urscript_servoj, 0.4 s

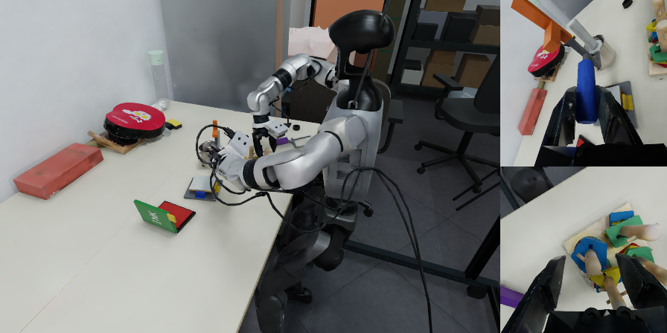R joints -94 -47 97 -1 19 -10 66, 234 -49 76, -24 11 -96, 44 90 0, 57. L joints -66 90 -88 -7 -31 -26 -7, 334 127 147, 61 -71 -36, -67 -21 -72, 20. Camera -16 792 627, 28 -77 -57, -94 -35 0
servoj([-1.6432, -0.8117, 1.7012, -0.0216, 0.3351, -0.1807, 1.1559]) # right
rq_move(80) # right
servoj([-1.1442, 1.5712, -1.5325, -0.1159, -0.5357, -0.4498, -0.1135]) # left
rq_move(193) # left

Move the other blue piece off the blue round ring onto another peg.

servoj([-1.6149, -0.7900, 1.7134, 0.0069, 0.3069, -0.1928, 1.1319]) # right
rq_move(76) # right
rq_move(231) # left
